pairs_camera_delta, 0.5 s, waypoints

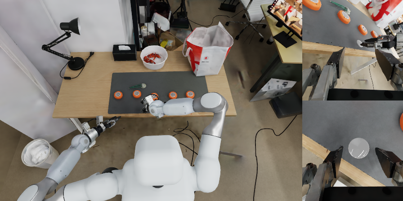R -44 62 1399, -26 8 96, 84 -47 27, 57. L -232 116 1272, 62 -44 65, 68 -9 -72, 52. Camera 1262, -1 -51 -86

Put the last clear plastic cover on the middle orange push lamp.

R: position x=-1 y=+5 z=+14 rotation rx=-0.1 ry=+0.1 rz=+0.0 grip=-2 | L: position x=+0 y=+0 z=+0 grip=-1
